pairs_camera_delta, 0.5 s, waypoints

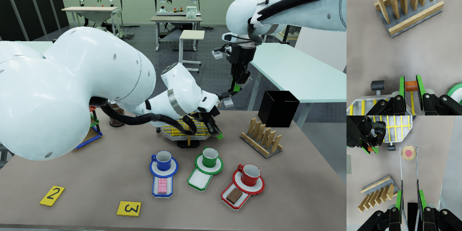R 256 -119 807, -6 82 56, -5 -57 82, 31. L 183 75 797, 57 66 49, 5 56 -83, 22. Camera 563, 1 -83 -57

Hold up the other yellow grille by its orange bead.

R: position x=+0 y=+0 z=+0 grip=-1 | L: position x=-9 y=-13 z=-8 rotation rx=+0.1 ry=+0.0 rz=+0.0 grip=+20
